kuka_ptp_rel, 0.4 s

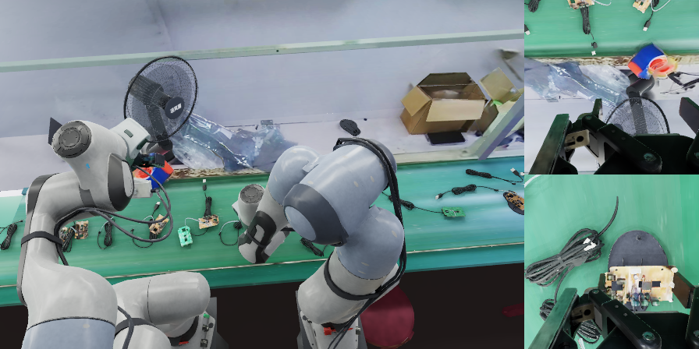R joints 20 4 18 -166 -7 170 -35, 261 -15 19, 0 -1 -100, -98 19 0, 75. L joints 4 -62 6 -158 2 125 9, 352 288 404, 47 1 -88, 1 100 1, 88. Camera -194 -30 1113, 56 -2 -82, -7 -100 -3

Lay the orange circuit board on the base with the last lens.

R: PTP_REL {A1 -0.07, A2 1.86, A3 -0.88, A4 0.08, A5 -1.85, A6 1.83, A7 0.43}
R: GRIP(35.3)
